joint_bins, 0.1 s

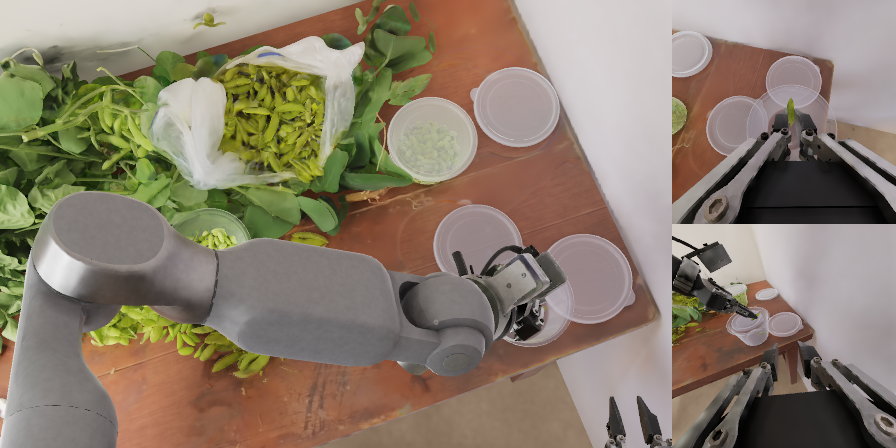R joints -132 70 45 122 26 8 1, 232 -338 116, 87 0 -49, 0 -100 0, 30. L joints -9 -89 82 -89 -96 23 -36, 380 -254 73, 30 -50 -81, -86 -52 0, 11. Camera 103 6 1284, 29 -1 -96, -2 -100 0

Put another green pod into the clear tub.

128 128 128 128 128 128 128 87 137 128 127 134 137 128 132 21
